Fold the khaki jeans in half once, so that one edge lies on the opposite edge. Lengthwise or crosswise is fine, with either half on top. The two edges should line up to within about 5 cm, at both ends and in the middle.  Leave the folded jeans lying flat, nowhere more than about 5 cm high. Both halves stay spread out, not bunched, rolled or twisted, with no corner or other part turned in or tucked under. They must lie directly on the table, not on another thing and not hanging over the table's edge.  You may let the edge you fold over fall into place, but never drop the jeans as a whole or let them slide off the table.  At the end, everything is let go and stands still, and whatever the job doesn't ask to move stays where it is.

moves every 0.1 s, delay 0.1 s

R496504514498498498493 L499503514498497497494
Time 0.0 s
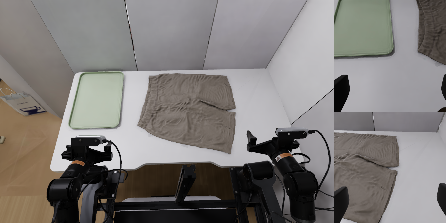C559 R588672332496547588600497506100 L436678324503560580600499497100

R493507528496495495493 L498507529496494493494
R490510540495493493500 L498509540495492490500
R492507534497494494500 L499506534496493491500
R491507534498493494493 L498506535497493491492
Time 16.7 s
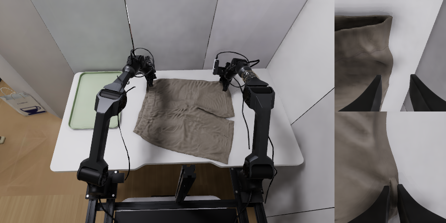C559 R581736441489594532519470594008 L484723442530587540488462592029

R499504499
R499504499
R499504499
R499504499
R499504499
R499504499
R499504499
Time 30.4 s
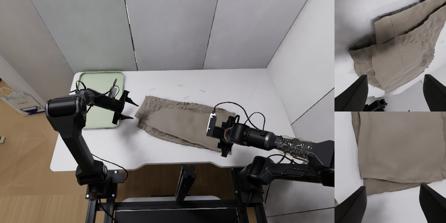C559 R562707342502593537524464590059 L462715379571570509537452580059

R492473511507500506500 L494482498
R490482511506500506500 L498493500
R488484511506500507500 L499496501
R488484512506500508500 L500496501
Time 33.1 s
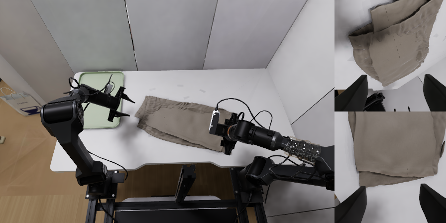C559 R563702342503593538524463590059 L459709378572569509536452580060

R490488510506500506500
R493492507504499505500
R494493506504499504500
R495493506503499503500
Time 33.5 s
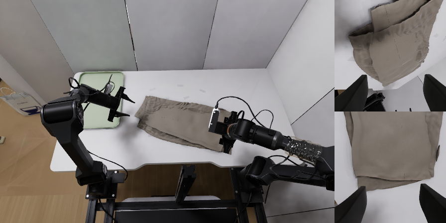C559 R562700343500592539526462589059 L459709378572569509536452580060

R495494505503500503500
R495494505503499503500
R496495505503499503500
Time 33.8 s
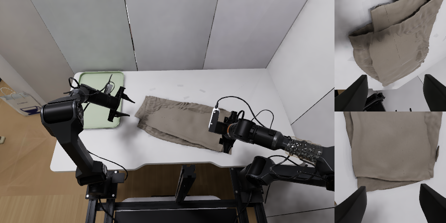C559 R561700343500592540526462589059 L459709378572569509536452580060

done
